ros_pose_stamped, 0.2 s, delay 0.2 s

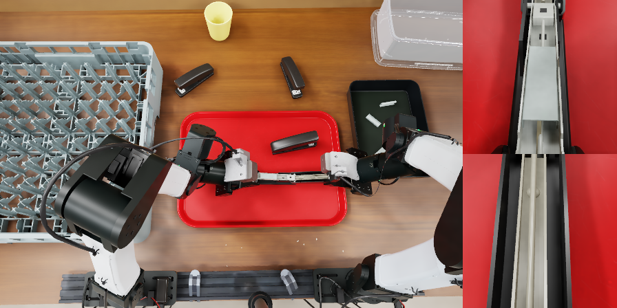R 241 -212 28, 1 59 -81, 100 -4 -1, 26. L 248 -28 16, -3 -88 -47, -100 3 0, 29. Camera 64 30 785, 31 0 -95, -2 -100 0
right_pose: {position: {x: 0.2407, y: -0.2118, z: 0.0282}, orientation: {x: -0.687, y: -0.659, z: -0.218, w: 0.218}}
right_gripper: {position: 0.0260}
left_pose: {position: {x: 0.2476, y: -0.0284, z: 0.0164}, orientation: {x: 0.596, y: -0.616, z: 0.357, w: 0.372}}
left_gripper: {position: 0.0289}

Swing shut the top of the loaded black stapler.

right_pose: {position: {x: 0.2419, y: -0.2118, z: 0.0458}, orientation: {x: -0.689, y: -0.657, z: -0.212, w: 0.222}}
right_gripper: {position: 0.0226}
left_pose: {position: {x: 0.2433, y: -0.0268, z: 0.0144}, orientation: {x: 0.596, y: -0.617, z: 0.352, w: 0.374}}
left_gripper: {position: 0.0000}
